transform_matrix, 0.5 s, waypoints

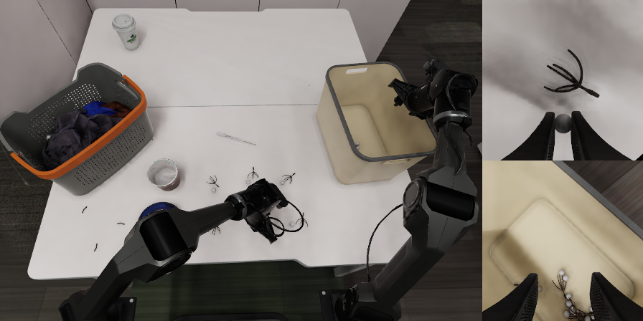R 494 -500 256, 46 -18 -87, -64 -75 -18, 39. L 236 -77 29, -1 3 -100, -85 -53 0, 13. Camera -2 -2 866, 48 -5 -88, -3 -100 3
right matrix: 0.617 -0.640 0.458 0.494 -0.642 -0.746 -0.178 -0.500 0.456 -0.184 -0.871 0.256; gripper: 0.039
left matrix: 0.530 -0.848 -0.014 0.236 -0.848 -0.530 0.025 -0.077 -0.029 -0.002 -1.000 0.029; gripper: 0.013

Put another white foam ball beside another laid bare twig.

right gripper: 0.040
left matrix: 0.526 -0.850 -0.011 0.236 -0.850 -0.527 0.024 -0.077 -0.026 -0.003 -1.000 0.017; gripper: 0.009
